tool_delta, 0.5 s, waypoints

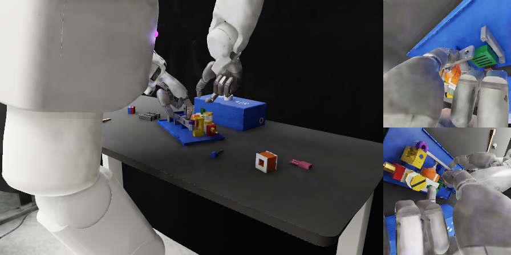R 39 216 1008, -62 78 -2, -69 -57 -45, 27, tips -42 -81 195, -38 -114 195, -19 -80 97, 0 -82 92, 20 -87 81. L -38 304 1068, 8 98 -17, 91 0 42, 4, tips -37 94 189, -36 103 190, -17 78 100, 1 80 93, 21 82 84. Camera 347, 0 30 95, 100 0 0

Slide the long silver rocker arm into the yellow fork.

R500500500500500500502t500499500i500501500m500500500 L499504501500500500496t500500500r500500500
